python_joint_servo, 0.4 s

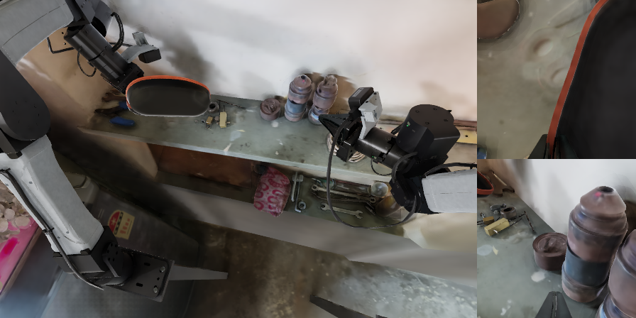R joints 19 112 39 59 -39 -8, 388 -64 100, 51 84 -19, 85 -52 -1, 0. L joints 16 121 106 -79 16 45, 389 376 104, 1 -27 -96, -47 -85 24, 5. Camera 54 -3 554, 41 20 -89, 23 -97 -11
right.servo_j([0.338, 1.957, 0.682, 1.032, -0.678, -0.147])
right.gripper.move(0.000)
left.servo_j([0.285, 2.112, 1.843, -1.371, 0.273, 0.786])
left.gripper.move(0.005)

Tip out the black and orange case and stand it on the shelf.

left.servo_j([0.186, 2.065, 1.924, -1.408, -0.025, 0.971])
left.gripper.move(0.000)
